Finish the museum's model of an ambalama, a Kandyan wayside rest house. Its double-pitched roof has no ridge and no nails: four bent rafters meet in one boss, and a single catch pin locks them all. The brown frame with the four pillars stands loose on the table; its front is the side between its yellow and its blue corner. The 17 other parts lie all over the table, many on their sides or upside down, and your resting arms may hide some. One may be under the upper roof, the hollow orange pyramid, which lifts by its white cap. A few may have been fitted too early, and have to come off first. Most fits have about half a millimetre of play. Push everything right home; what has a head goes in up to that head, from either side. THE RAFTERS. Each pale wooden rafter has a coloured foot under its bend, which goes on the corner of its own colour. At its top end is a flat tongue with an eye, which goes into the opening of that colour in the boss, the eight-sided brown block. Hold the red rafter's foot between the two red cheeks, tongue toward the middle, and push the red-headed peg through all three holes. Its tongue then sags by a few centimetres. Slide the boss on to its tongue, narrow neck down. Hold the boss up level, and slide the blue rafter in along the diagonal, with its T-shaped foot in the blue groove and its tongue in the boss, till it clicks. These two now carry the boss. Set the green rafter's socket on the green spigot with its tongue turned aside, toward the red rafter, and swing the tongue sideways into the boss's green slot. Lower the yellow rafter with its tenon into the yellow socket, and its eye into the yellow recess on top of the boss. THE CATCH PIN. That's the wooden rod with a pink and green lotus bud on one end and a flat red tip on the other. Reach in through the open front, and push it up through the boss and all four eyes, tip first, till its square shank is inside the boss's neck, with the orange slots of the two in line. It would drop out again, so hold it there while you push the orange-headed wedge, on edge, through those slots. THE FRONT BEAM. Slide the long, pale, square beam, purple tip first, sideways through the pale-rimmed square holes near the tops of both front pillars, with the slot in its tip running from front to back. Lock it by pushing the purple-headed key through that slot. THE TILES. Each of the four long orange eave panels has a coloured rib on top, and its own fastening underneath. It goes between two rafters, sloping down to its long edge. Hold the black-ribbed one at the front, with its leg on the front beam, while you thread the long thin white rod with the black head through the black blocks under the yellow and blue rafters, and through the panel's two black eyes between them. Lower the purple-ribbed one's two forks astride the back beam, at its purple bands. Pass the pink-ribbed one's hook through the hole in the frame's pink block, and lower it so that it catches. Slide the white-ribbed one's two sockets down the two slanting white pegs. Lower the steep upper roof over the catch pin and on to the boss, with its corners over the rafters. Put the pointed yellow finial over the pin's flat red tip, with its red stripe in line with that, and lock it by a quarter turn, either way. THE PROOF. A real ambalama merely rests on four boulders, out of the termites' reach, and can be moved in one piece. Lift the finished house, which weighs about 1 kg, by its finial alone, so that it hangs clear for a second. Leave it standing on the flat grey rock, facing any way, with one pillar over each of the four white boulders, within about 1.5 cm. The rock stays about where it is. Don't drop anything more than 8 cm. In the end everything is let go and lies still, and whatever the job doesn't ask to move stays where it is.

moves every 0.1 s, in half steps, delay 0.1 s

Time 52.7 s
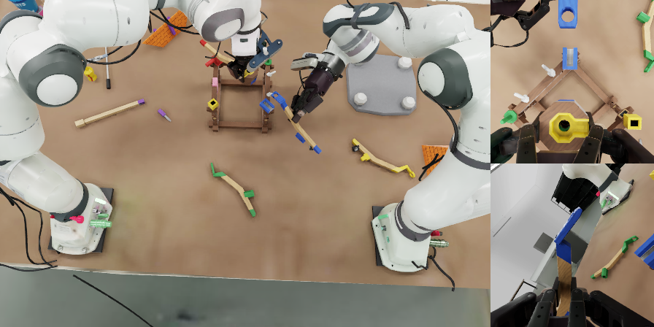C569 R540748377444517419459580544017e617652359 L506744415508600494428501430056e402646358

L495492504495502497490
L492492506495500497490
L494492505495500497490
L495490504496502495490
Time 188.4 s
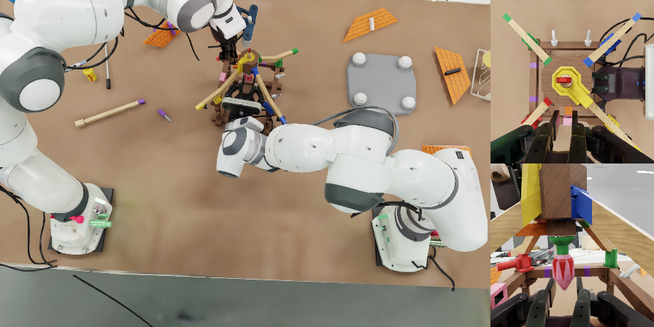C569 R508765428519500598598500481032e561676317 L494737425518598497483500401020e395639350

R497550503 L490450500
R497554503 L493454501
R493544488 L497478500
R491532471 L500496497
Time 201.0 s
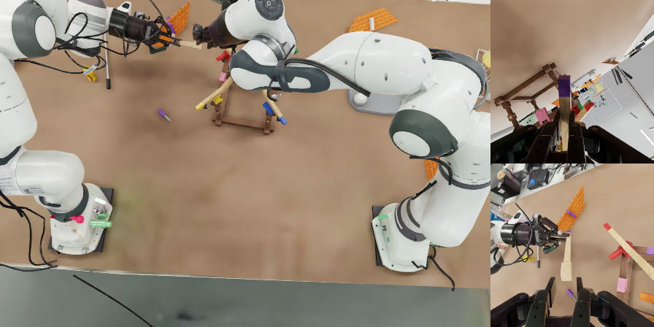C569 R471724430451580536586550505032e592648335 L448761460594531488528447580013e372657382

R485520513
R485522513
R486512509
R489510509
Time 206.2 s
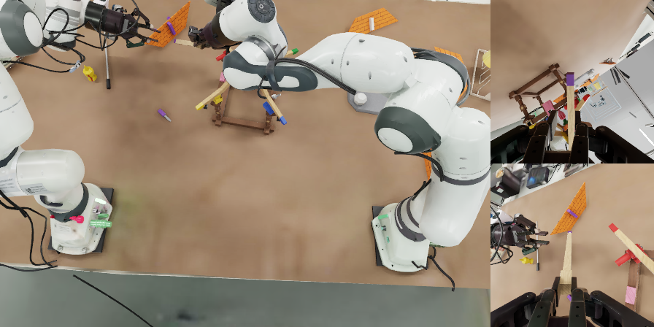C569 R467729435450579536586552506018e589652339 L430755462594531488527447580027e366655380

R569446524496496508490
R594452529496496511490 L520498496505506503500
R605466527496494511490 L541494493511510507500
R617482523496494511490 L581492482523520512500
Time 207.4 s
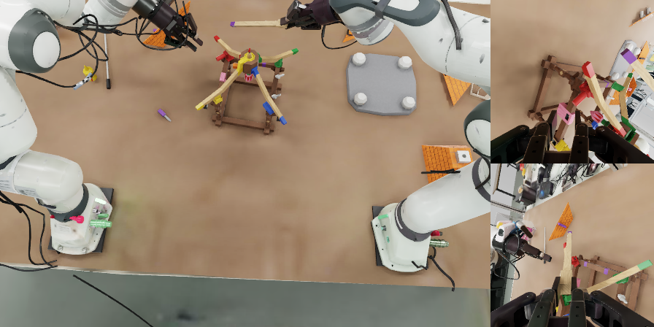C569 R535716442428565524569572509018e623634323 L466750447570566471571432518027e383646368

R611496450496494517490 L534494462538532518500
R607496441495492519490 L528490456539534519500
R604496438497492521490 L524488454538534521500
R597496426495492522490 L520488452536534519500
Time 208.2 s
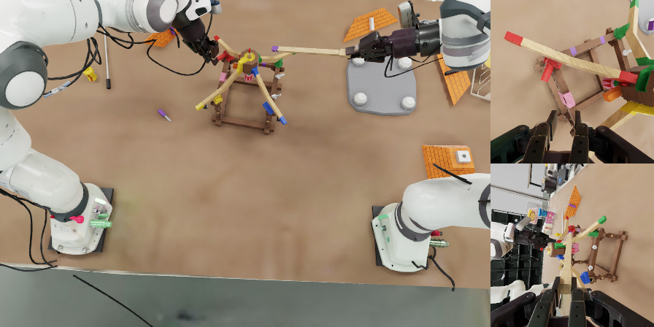C569 R579715413411544511545589509018e636632298 L478745427535593490576465445027e386636347

R560492394494488531490 L507488417538532518500
R548500404492488535490 L501492419531528516500
R540510413492486535490 L497494427529524513500
R526536437493486532490 L497496449520516509500
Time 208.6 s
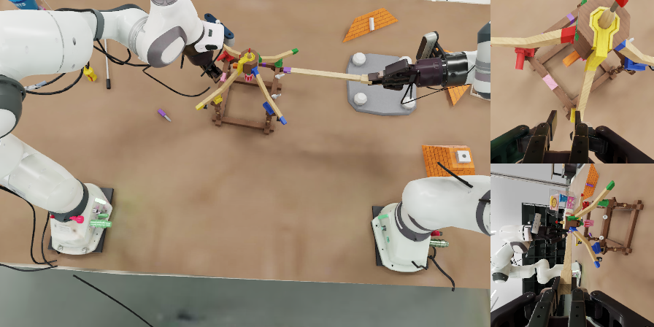C569 R590715391403523501523597506018e639633294 L479742410523597508563491423027e383631332

R521558459493488529490 L499498462514510507500
R514592483495492522490 L497500487505506503500
R513610497497492518490
R509618508499494511490
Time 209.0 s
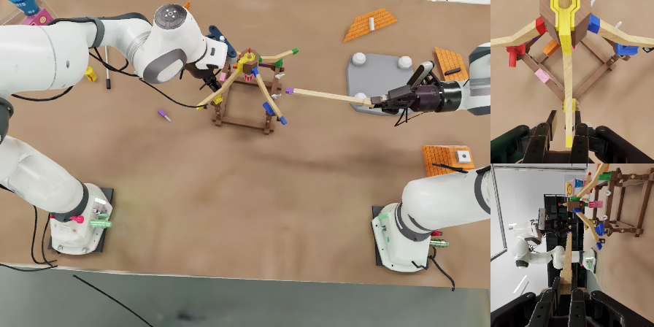C569 R594731382400505493505600502018e641634318 L479741403519597514557501418027e380630326

R505620512499496508490
R498612510
R493602511
R485574513
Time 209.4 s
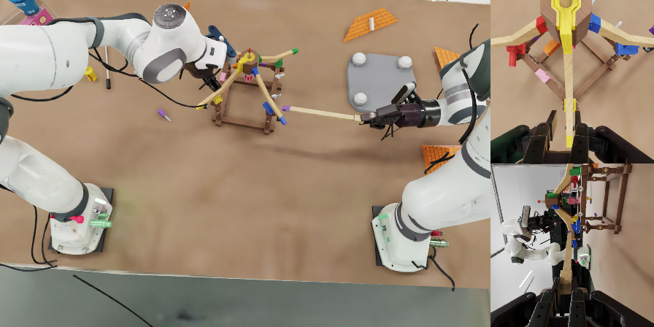C569 R594756382400500490500600501018e639645351 L479741404519597514557501418027e380630326

R480550514
R480526511
R488518510
R494510508
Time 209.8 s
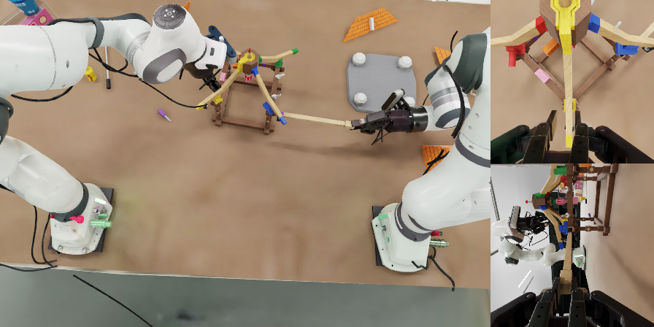C569 R590765383400500490500600501018e637652361 L479741403520597514557500418027e380630326

R498504507
R499502506
R501502507
R501502507
R501500507
R501500504
R501502504
R501502504
R501500504
R501500504
R501500504
R501502504
R501502504
R501500504
R501500504
R501500504
R501500504
R501500504
hold
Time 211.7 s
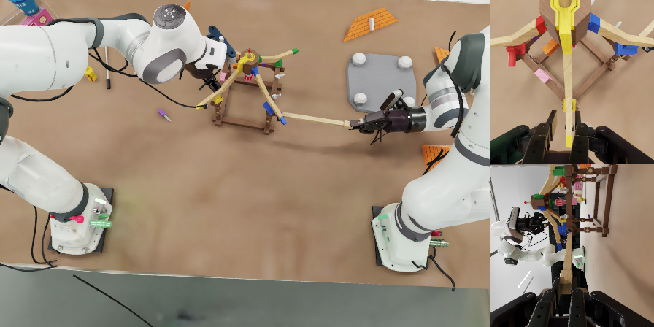C569 R590766384400500491500600501018e637653362 L479741403520597514557500418027e380630326

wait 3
R501502504500502503490 L504518502
R504500507 L509536505
R504502505 L514546507
L512538508
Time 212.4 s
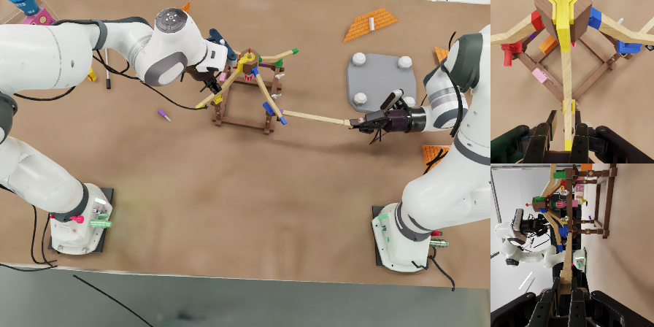C569 R590766385400499492499600501018e637654363 L480746404520597514557500418027e382631328

L508522506
L507518505
L507520505
L507520505
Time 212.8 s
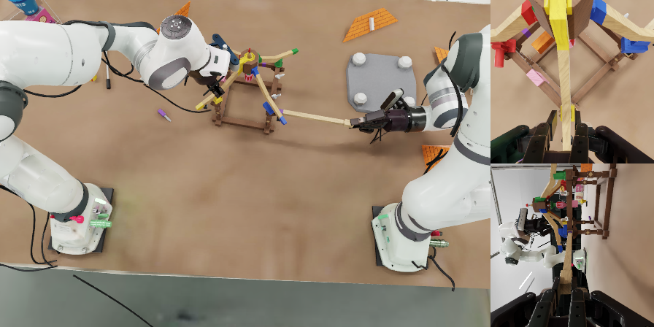C569 R590766385400499492499600501018e637654363 L481751404520597514557500418027e384632333

L505516506
L505512503
L505512503
L505514503
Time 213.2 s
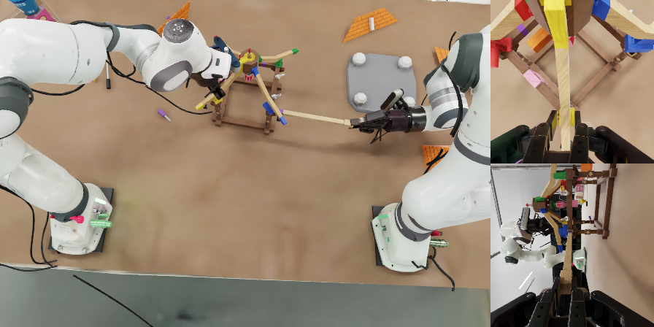C569 R590766385400499492499600501018e637654363 L482754405520597514557500418027e386632335

L504510505
L504504505502498499472
L503500503502498499472
L501502502501500502475
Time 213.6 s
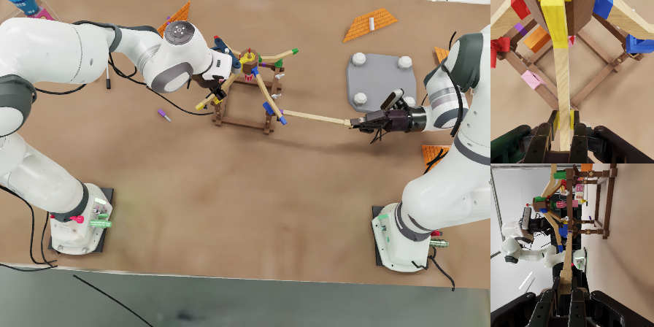C569 R590766385400499492499600501018e637654363 L482756405520597515557500418020e387633336

L500502500501500502485
L500502500500500500488
L500502500500500500488
L500502500500500500488
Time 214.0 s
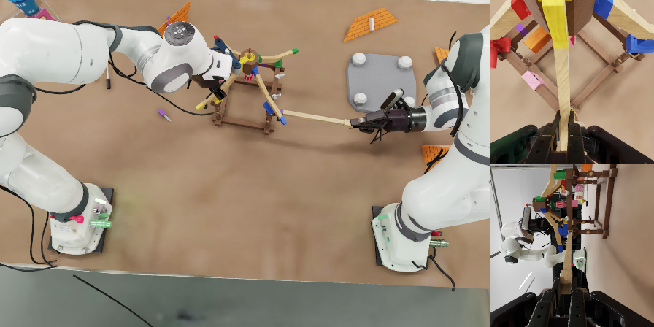C569 R590766385400499492499600501018e637654363 L482756405520597515557501418012e387633336

hold
hold
hold
hold
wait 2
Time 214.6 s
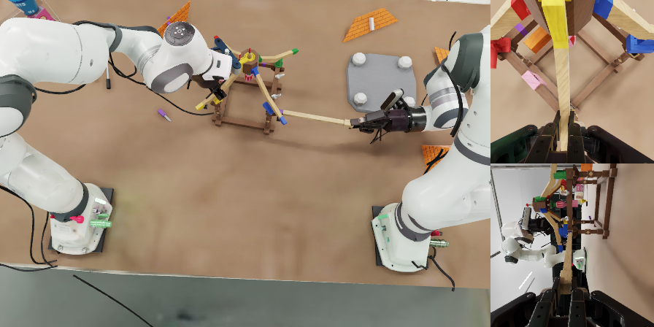C569 R590766385400499491499600501018e637654363 L482756405520597515557501418012e387633336

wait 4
R493500501
R487500503
R485500504
R487500506
R485500504
R488502505
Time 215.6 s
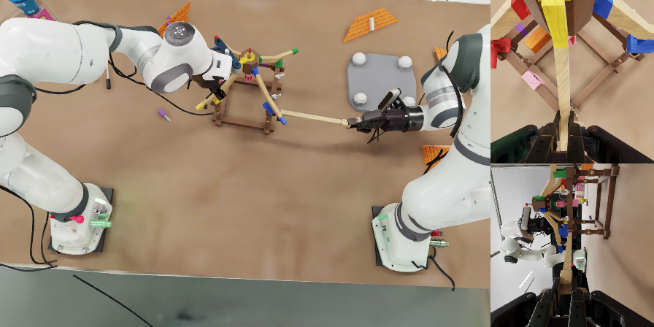C569 R588766385400499491499600502018e636654363 L482756405520597515557501418012e387633336

R485502504
R485500504
R485500504
R493500504
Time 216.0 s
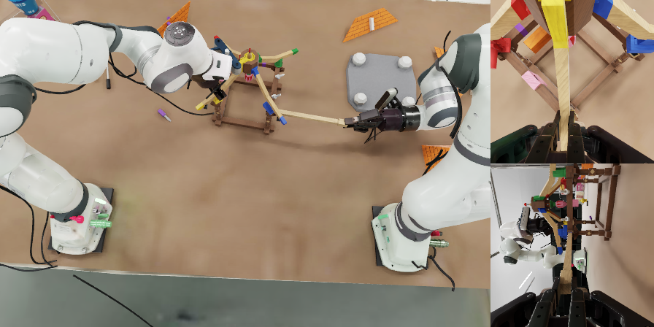C569 R585766385400499491498600502018e635653363 L482756405520597515557501418012e387633336

hold
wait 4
R493502504
R488502505
R487502503
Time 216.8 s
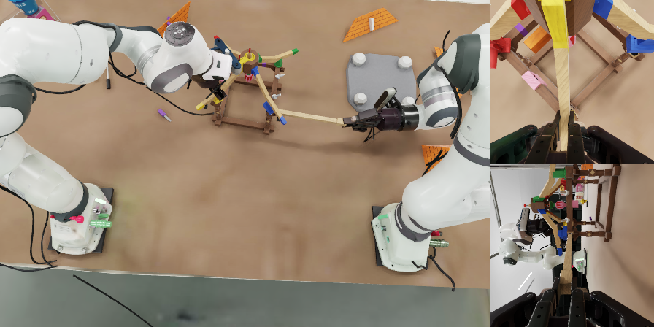C569 R584766386400499492499600501018e635653363 L482756405520597515557501418012e387633336

R486500501
R486500501
R486500501
R486500501
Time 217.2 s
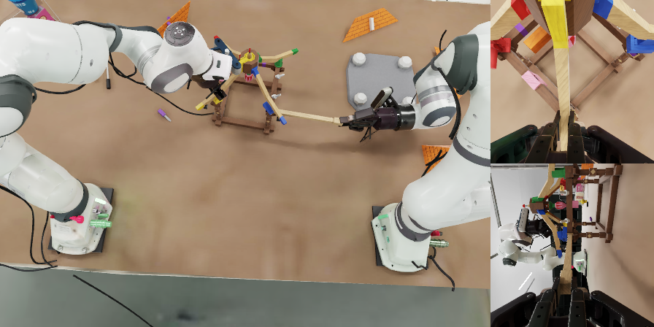C569 R581766387400499492498600501018e633653363 L482756405520597515557501418012e387633336

R487500500
R487500500
R486500501
R486500501
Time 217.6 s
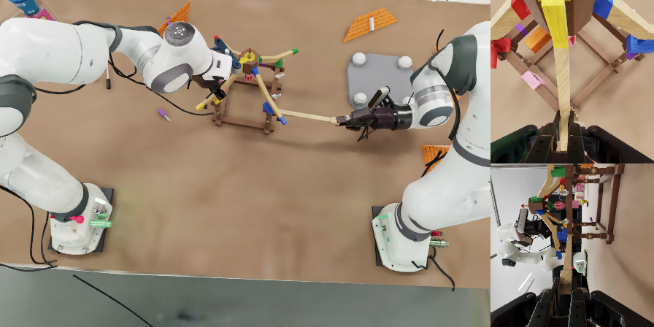C569 R579766387400499492498600501018e632653363 L482756405520597515557501418012e387633336

R486500501
R486500501
R486500501
R486500501
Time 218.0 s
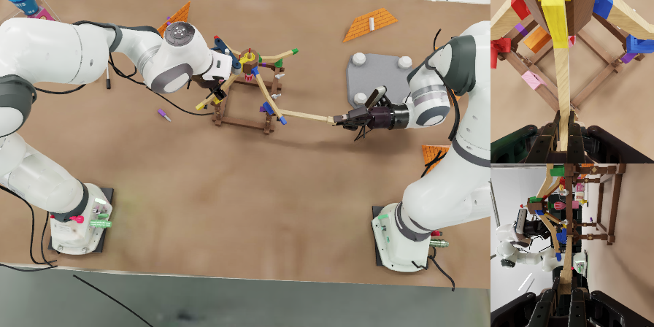C569 R577766387400499492498600501018e632653363 L482756405520597515557501418012e387633336

R487500500
R486500501
R487500500
R486498501
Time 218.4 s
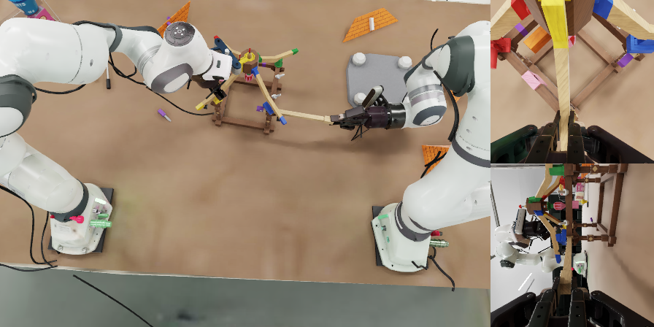C569 R574766388400499492498600501018e630653362 L482756405520597515557501418012e387633336

R486498501
R486500501
R486500501
R486500501
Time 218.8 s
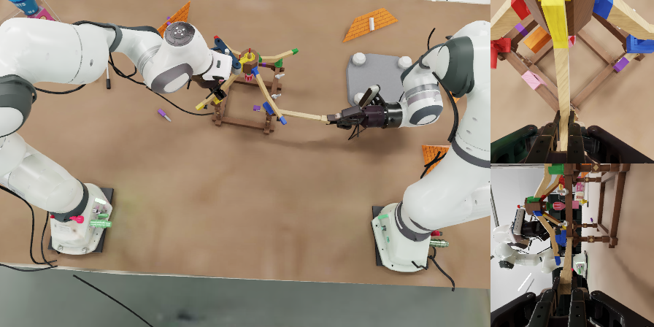C569 R571766388400499492499600501018e629653362 L482756405520597515557501418012e387633336

R487500500
R486500501
R486498501
R486498501
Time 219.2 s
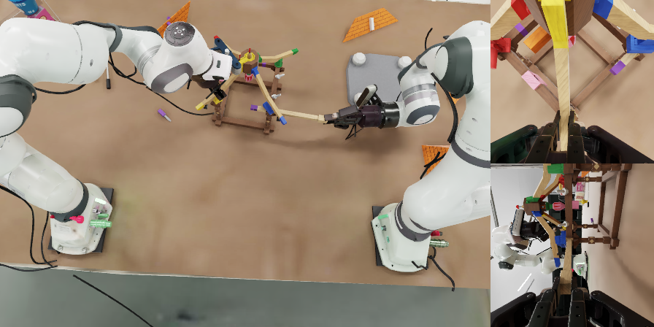C569 R569766389400499492499600501018e628653362 L482756405520597515557501418012e387633336

R486498501
R486500501
R487500500
R486500501
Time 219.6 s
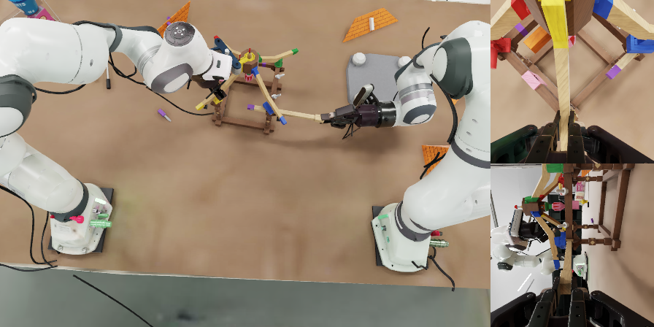C569 R566766389400499492499600501018e627653362 L482756405520597515557501418012e387633336

R487500503
R487500503
R487500503
R486500501
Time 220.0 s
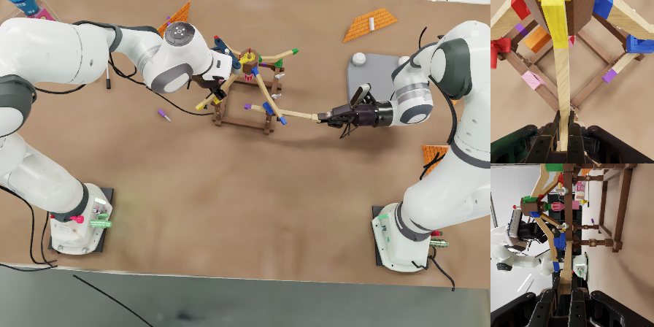C569 R564766390400499492499600501018e626653362 L482756405520597515557501418012e387633336

R486500501
R486498501
R485498504
R487498503
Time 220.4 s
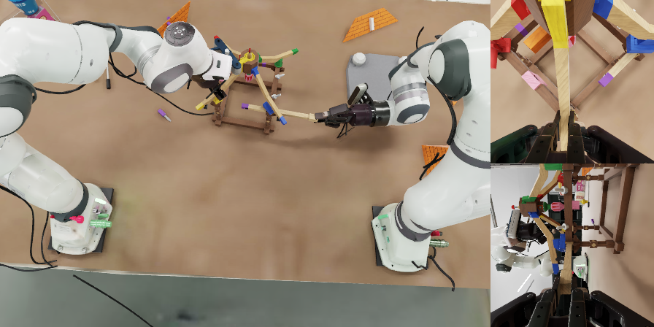C569 R561766390400499492499600501018e626653362 L482756405520597515557501418012e387633336

R486500501
R486500501
R486500501
R486500501
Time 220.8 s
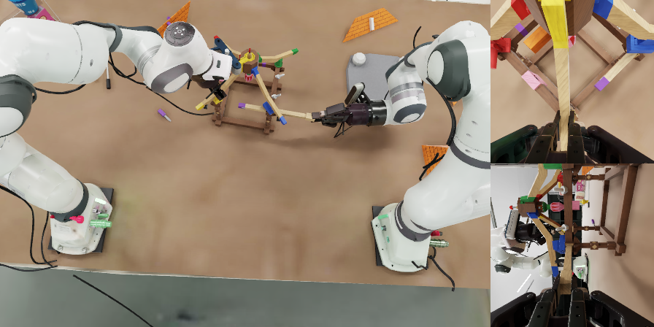C569 R559766391400499492499600501018e625653361 L482756405520597515557501418012e387633336

R485500504
R487500503
R486500501
R486500501
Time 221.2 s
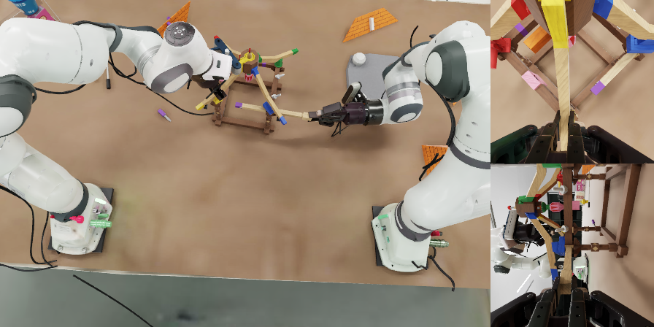C569 R556766391400499492499600501018e624653361 L482756405520597515557501418012e387633336

R486500501
R484500503
R484500503
R487500503
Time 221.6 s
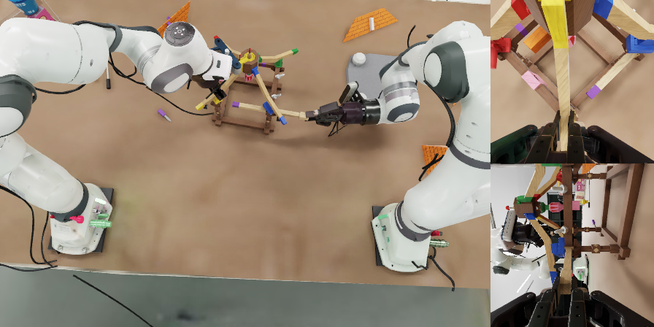C569 R554766391400499492499600501018e623653361 L482756405520597515557501418012e387633336

R487500503
R487500503
R484500503
R484500503
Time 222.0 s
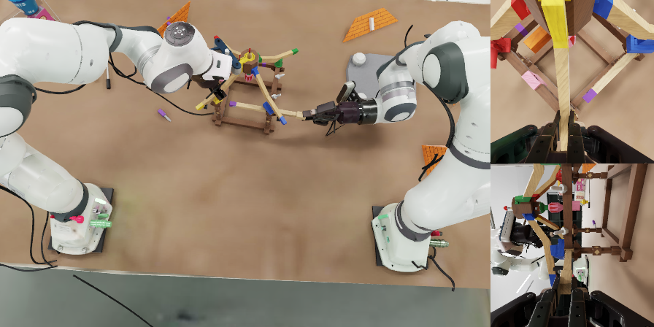C569 R551766392400499492499600501018e622653361 L482756405520597515557501418012e387633336

R484500503
R487500503
R486500501
R484500503
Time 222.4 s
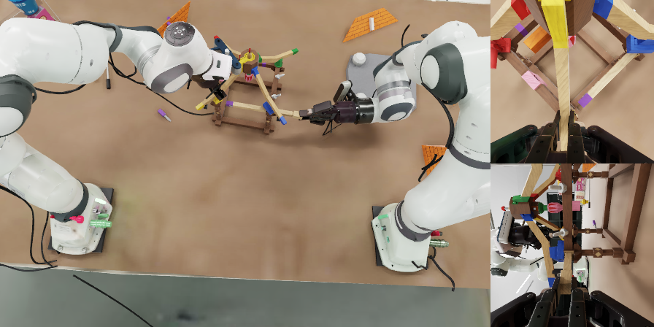C569 R548766392400499492499600501018e621653361 L482756405520597515557501418012e387633336

R486500501
R491500502
hold
hold
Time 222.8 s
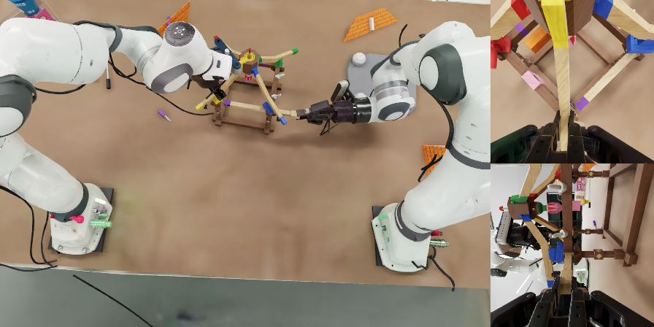C569 R547766393400499492499600501018e620653361 L482756405520597515557501418012e387633336

hold
R493500501
R487500503
R487500503
R487500503
R486500501
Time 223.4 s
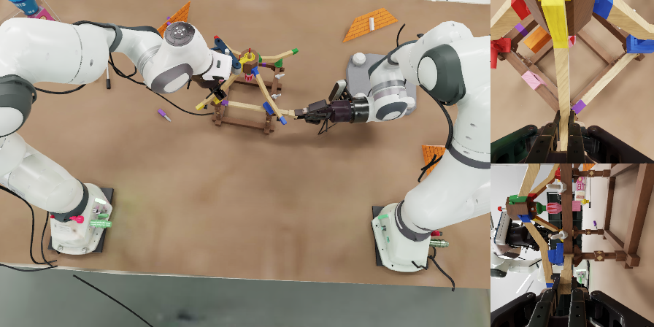C569 R545766393400499492499600501018e619653361 L482756405520597515557501418012e387633336

R486500501
R484500503
R483498504
R487498503
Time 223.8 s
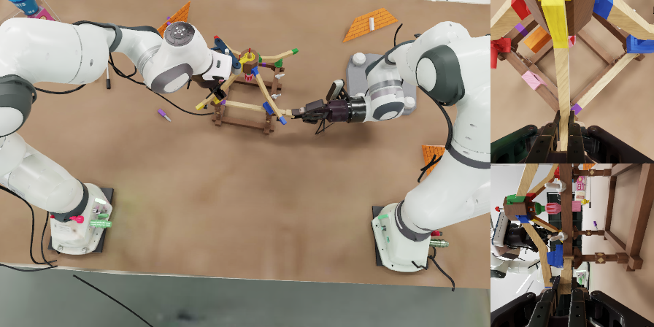C569 R542766394400499492499600501018e618653361 L482756405520597515557501418012e387633336

R487498503
R484498503
R484498503
R484498503
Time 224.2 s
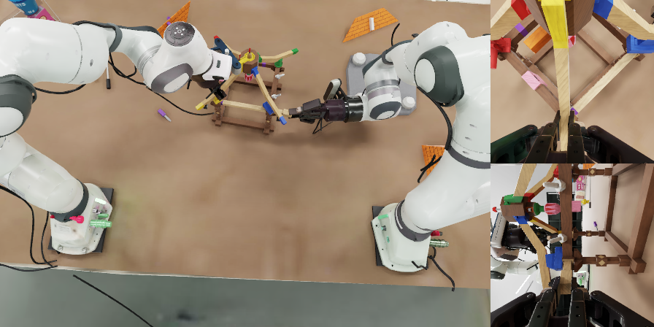C569 R540766394400499492499600501018e617654361 L482756405520597515557501418012e387633336

R485498504
R487498503
R486498501
R486498501
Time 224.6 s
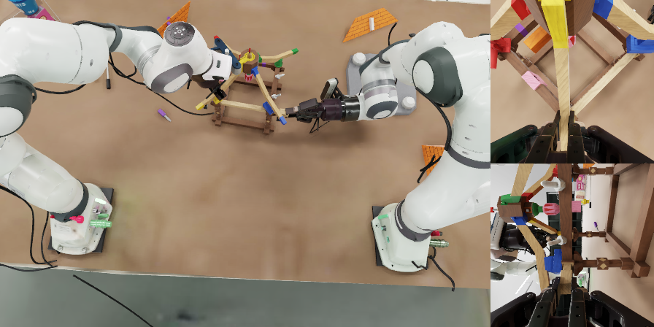C569 R537766395400499492499600501018e617654361 L482756405520597515557501418012e387633336

R484498503
R484498503
R484498503
R487498503
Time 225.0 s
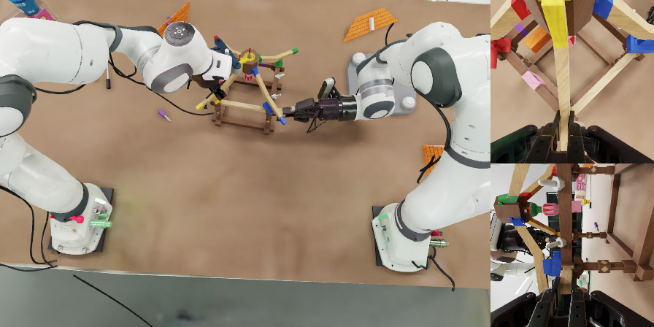C569 R535766395400499492499600501018e616654361 L482756405520597515557501418012e387633336

R487498503
R484498503
R484498503
R491498502
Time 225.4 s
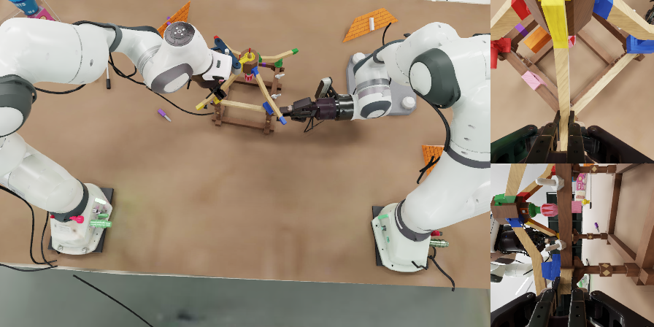C569 R533766395400499492499600501018e615654361 L482756405520597515557501418012e387633336

R493498501
R493498501
R493498501
R493498501
R493498501
R493498501
R493498501
R496498501 L502500499
R497498503 L500500500
R497498503501500502514 L500500500500500500516
R497498503501500502510 L500500500500500500516
R497498503498500501510 L500500500500500500516
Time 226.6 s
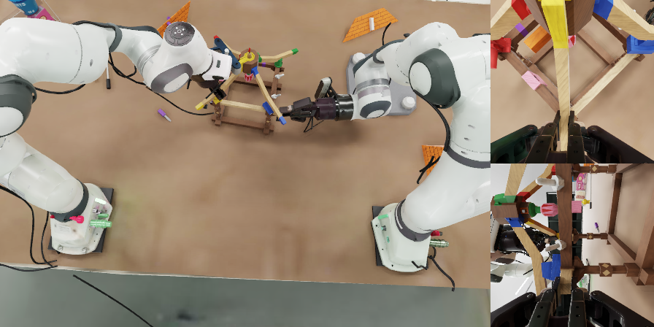C569 R532766395400499492499600501018e615654361 L482756405520597515557501418012e387633336

L503496503500500500507
L503494503
L500496500
hold
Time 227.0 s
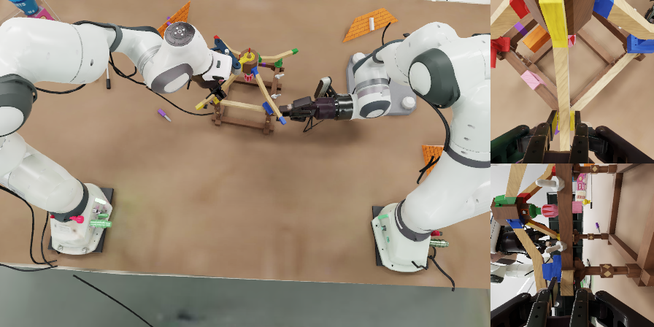C569 R532766396400498492498600501027e615655361 L482756405520597515557501418027e387633336

hold
hold
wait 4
R513500500 L499488498
R524500501 L495476497
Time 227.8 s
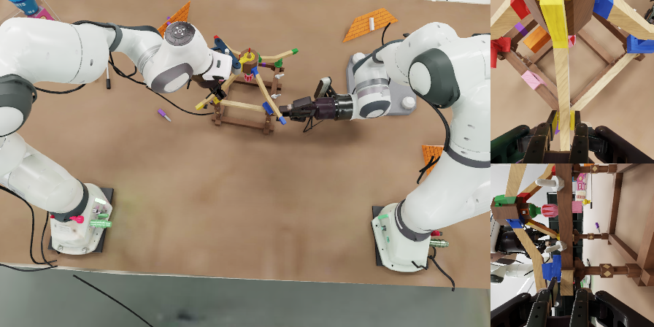C569 R532766396400498492498600501027e615655361 L482756405520597515557501418027e386632335

R538500502 L492464494
R543498501 L491462492
R547498500 L491458492
R551496499 L490452490
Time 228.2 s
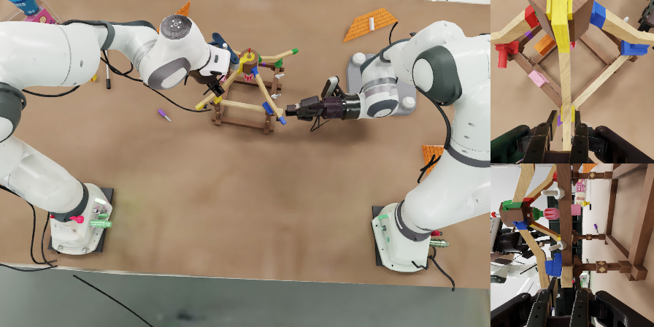C569 R539766397400499492498600501027e618655362 L481748405520597515558501418027e383631331

R551496499 L490452490
R548496499 L490456490
R526496497 L495478497
R507496496 L497494500
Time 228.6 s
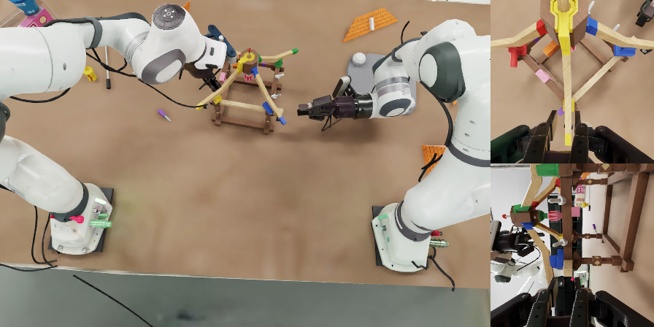C569 R549766397400498492498600501027e621654363 L479739403520597515558501418027e379630325

R496498495 L501504502
hold
hold
hold
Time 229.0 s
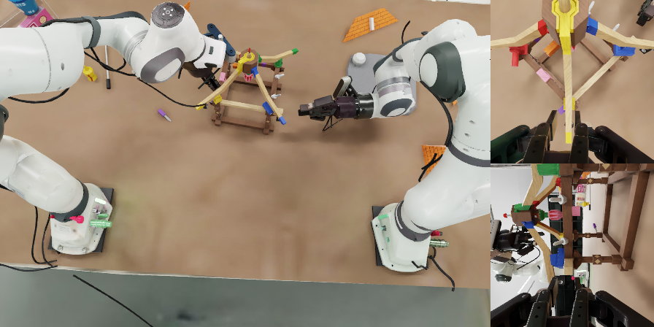C569 R549766397400498492498600501027e621654362 L478739403520597515558501418027e379630324

hold
R496478495506494501500 L494504505500508500507
R490460490510490502500 L484506508500516500507
R476422483518478506500 L461514516500528503505
R467400475524468507500 L450518521500540503500
R460388473529462507500 L441524520500544503500
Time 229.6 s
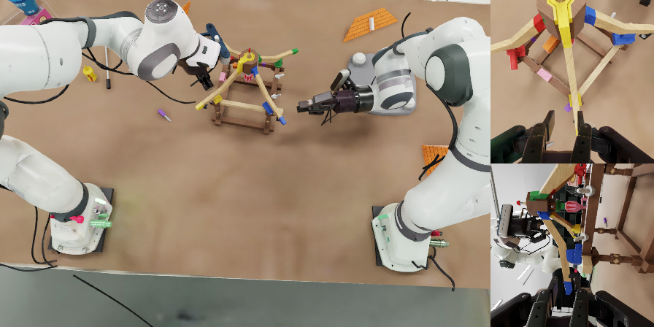C569 R546755394402496480494599511027e622650357 L473741406520597512543502410034e378630325

R460392473529462507500 L440526518500544503500
R459404469529460510500 L439536514499546506500
R460410471529460510500 L438540512499548506500
R459420472532458510500 L436550511498548504500
